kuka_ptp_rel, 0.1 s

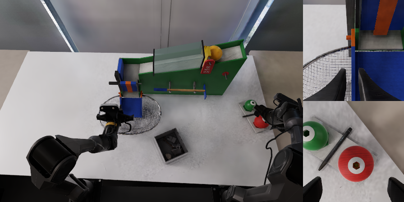R joints -26 99 -61 -3 38 11, 329 -481 109, 27 -21 -94, -60 -80 0, 82. L joints -36 97 -24 -43 -46 11, 356 199 103, 88 3 -46, 3 -100 -1, 17. Camera 3 0 875, 46 5 -89, 6 -100 -2

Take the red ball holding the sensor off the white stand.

R: PTP_REL {A1 0.00, A2 0.34, A3 0.08, A4 -0.02, A5 -0.41, A6 0.02}
R: GRIP(82.9)
L: GRIP(16.5)
